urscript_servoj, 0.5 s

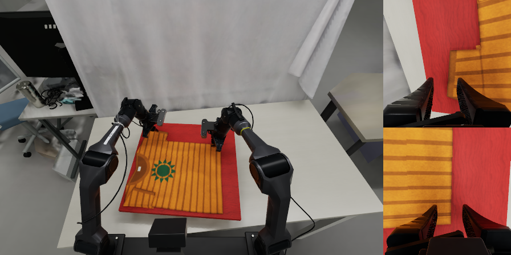R joints 16 115 -95 12 64 -74, 416 -138 144, 14 23 -96, 99 -9 12, 39. L joints -13 129 -119 -12 66 97, 505 136 153, 28 -26 -92, -91 25 -35, 35. Camera -100 -50 889, 63 1 -78, -1 -100 -3
servoj([0.2865, 1.9999, -1.6594, 0.2084, 1.1254, -1.2888]) # right
rq_move(155) # right
servoj([-0.2317, 2.2434, -2.0702, -0.2083, 1.1605, 1.6860]) # left
rq_move(165) # left

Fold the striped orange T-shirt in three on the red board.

servoj([0.2865, 2.0020, -1.6632, 0.2102, 1.1198, -1.2888]) # right
rq_move(152) # right
servoj([-0.2314, 2.2362, -2.0655, -0.2082, 1.1576, 1.6870]) # left
rq_move(163) # left
